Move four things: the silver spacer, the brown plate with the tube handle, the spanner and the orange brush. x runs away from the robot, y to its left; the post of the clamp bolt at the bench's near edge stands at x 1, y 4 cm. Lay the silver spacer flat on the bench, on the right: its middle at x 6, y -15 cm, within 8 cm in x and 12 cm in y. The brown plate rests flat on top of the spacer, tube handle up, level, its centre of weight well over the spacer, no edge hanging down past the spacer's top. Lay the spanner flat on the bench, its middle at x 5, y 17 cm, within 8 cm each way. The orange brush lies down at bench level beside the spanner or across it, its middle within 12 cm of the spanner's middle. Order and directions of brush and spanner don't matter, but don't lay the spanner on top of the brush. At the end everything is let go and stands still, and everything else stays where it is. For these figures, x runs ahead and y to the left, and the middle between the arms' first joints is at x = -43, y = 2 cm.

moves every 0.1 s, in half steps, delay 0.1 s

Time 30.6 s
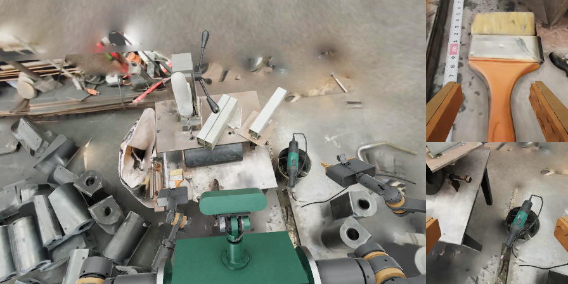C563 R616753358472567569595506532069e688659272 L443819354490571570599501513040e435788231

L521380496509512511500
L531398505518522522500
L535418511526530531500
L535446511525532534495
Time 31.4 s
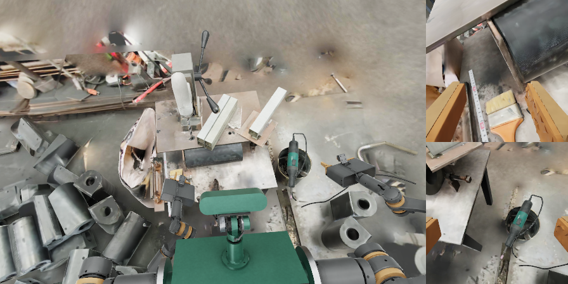C563 R616753358472567569595506532069e688659272 L456789358500541591587544481035e420791233

L531468516526532536495e450502507
L530470515526532536500
L532468514527532537500
L533466515526532536500e442496531
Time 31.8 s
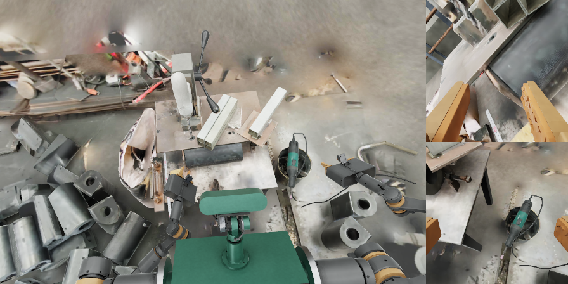C563 R616753358472567569595506532069e688659272 L463781361515522596565571474030e406791237

L532468518526532536500e445494536
L529468517526532536493
L531468516527532537493
L535472530528528539500e457484561
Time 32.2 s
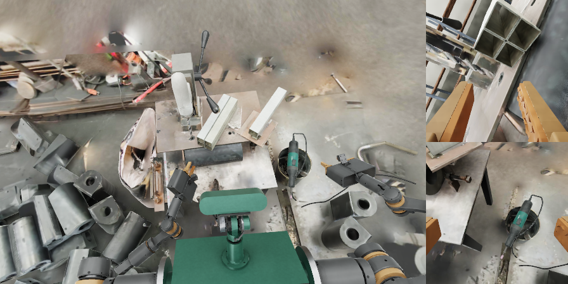C563 R616753358472567569595506532069e688659272 L471773365535509593536590477023e394789248

L538480543529524541500e477484566
L539490553527516537500
L537498564527510533500
L527500549518506522500
